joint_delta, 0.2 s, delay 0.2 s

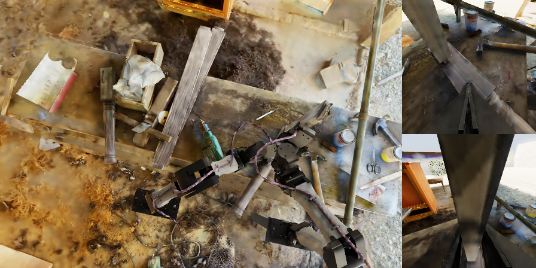R joints 35 84 51 16 57 16, 399 -201 276, 91 -39 -16, -39 -92 -1, 27. L joints -53 127 73 22 11 6, 327 -164 71, 36 -77 -52, -90 -43 2, 0. Camera 97 123 1138, 22 5 -97, 21 -98 0

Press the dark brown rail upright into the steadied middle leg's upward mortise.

R485535515399463526473 L495518497477483494500
